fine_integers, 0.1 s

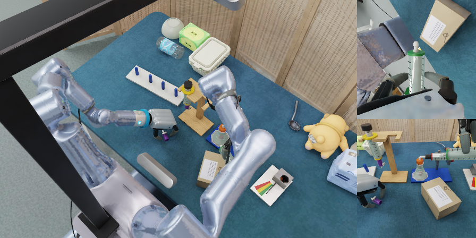R 323 -130 205, -68 11 -73, 57 -54 -61, 29, tips 3 73 131, 5 125 138, -7 87 84, -25 86 81, -44 91 80. L 313 149 10, -16 -20 -97, 91 -40 -7, 35, tips -1 65 136, 1 123 144, 11 83 87, 29 84 82, 48 90 80. Camera -112 -302 1196, 38 34 -86, 67 -74 0
32302,-13032,20496,-22877,-11752,8245,2917,263,7285,13120,512,12542,13844,-692,8686,8380,-2509,8632,8063,-4427,9098,8016,31301,14929,1022,25383,16677,-3842,3498,-65,6499,13638,91,12302,14423,1109,8255,8680,2896,8361,8230,4772,8957,7978

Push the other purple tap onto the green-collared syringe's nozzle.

32305,-13048,20491,-22897,-11743,8246,0,268,7269,13124,512,12527,13840,-692,8686,8379,-2513,8630,8083,-4428,9098,8024,31264,14898,1006,25392,16700,-3958,0,-63,7298,13426,114,11462,14148,1108,8255,8677,2895,8361,8224,4775,8957,7988
